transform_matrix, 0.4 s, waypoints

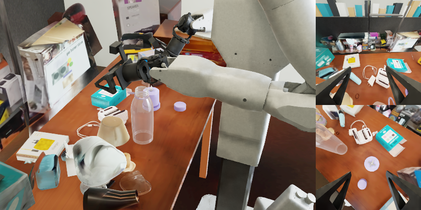R 364 -42 169, 40 41 -82, 68 -73 -4, 89. L 441 237 257, 93 -1 -36, 0 -100 1, 89. Camera -117 1103 792, 33 -78 -53, -92 -39 0
right matrix: 0.613 0.683 0.396 0.364 0.545 -0.729 0.414 -0.042 0.572 -0.038 -0.820 0.169; gripper: 0.089
left matrix: 0.364 -0.004 0.931 0.441 0.011 -1.000 -0.008 0.237 0.931 0.013 -0.364 0.257; gripper: 0.089

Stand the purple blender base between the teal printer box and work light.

right matrix: 0.606 0.712 0.354 0.365 0.618 -0.702 0.354 -0.068 0.501 0.004 -0.866 0.142
left matrix: 0.364 -0.004 0.931 0.441 0.011 -1.000 -0.008 0.239 0.931 0.013 -0.364 0.257
